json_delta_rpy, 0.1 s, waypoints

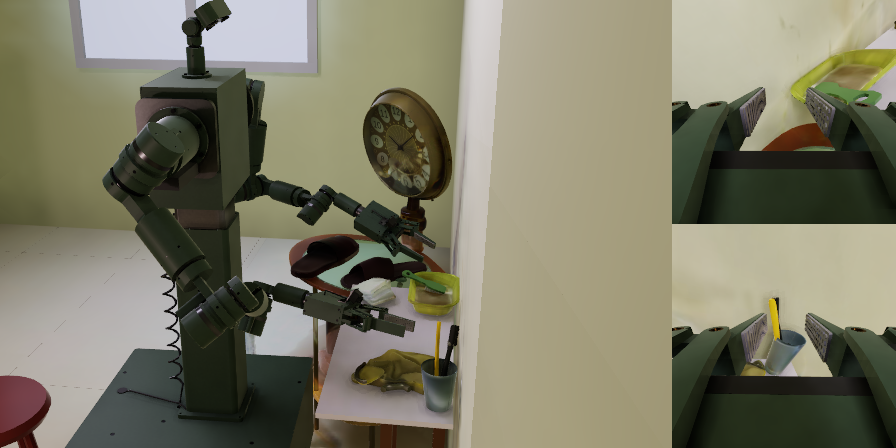R 513 -367 167, 93 -36 -5, -34 -90 26, 48. L 564 180 119, 84 -43 -32, -54 -73 -42, 51. Camera 518 -1775 908, -10 93 -34, 99 10 0

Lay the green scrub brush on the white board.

{"right": {"position": {"x": 0.2, "y": 0.4, "z": 0.0}, "rotation": {"roll": -0.2, "pitch": 0.2, "yaw": 0.1}, "grip": 0.59}, "left": {"position": {"x": -2.0, "y": -11.0, "z": 2.1}, "rotation": {"roll": -2.0, "pitch": 2.1, "yaw": 1.0}, "grip": 0.61}}
